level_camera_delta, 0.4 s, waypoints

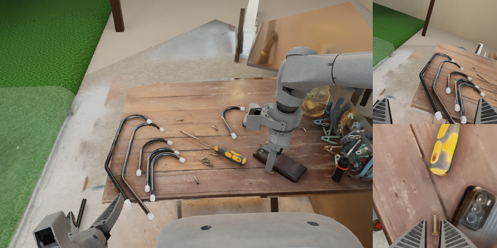R 240 735 640, -4 100 2, 35 -1 94, 18. L -232 621 421, -4 39 92, 94 -30 16, 119. Camera 769, -2 65 76, 100 3 0

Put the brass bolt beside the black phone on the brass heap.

R497519501499498499501 L500500500500500500499
